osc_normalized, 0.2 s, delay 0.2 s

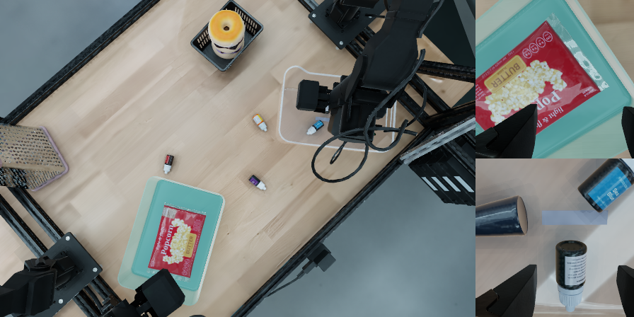R -151 -263 46, 2 -2 -100, 77 64 0, 39. L -171 294 173, -7 -5 -100, 11 99 -6, 41. Camera -127 25 699, 6 -6 -100, -68 -73 1

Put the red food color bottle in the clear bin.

[-0.004, 0.004, 0.001, 0.003, 0.002, 0.000, -0.01, 0.000, 0.000, 0.000, 0.000, 0.000, 0.000, -0.05]
